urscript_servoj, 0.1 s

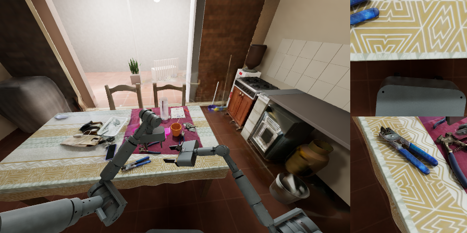R joints 130 -85 -114 -79 64 66 -51, 508 39 244, 27 83 -49, 95 -31 0, 88. L joints -127 -109 125 -89 3 114 -45, 564 138 248, 20 -1 -98, 12 -99 4, 88. Base. Camera 70 1 862, 80 1 -60, 1 -100 0
servoj([2.2604, -1.4755, -1.9942, -1.3777, 1.1093, 1.1539, -0.8846]) # right
rq_move(1) # right
servoj([-2.2117, -1.8938, 2.1819, -1.5467, 0.0506, 1.9970, -0.7807]) # left
rq_move(1) # left
set_base([0.000, 0.000, 0.0000])

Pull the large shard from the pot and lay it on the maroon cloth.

set_base([0.010, 0.002, -0.0078])
